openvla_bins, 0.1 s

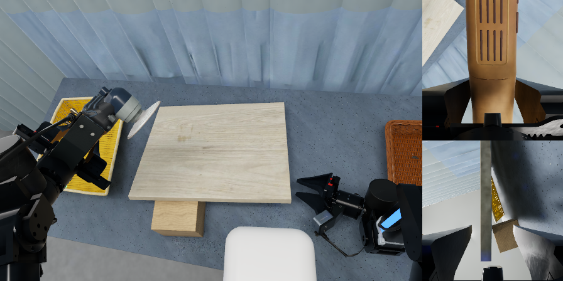R 232 123 783, -86 -27 44, 14 69 71, 57. L -243 -8 578, 7 -53 85, -74 -60 -31, 49. Camera 881, -17 -43 -88

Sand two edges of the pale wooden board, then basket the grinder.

128 128 128 128 128 128 172 138 123 122 141 117 145 19
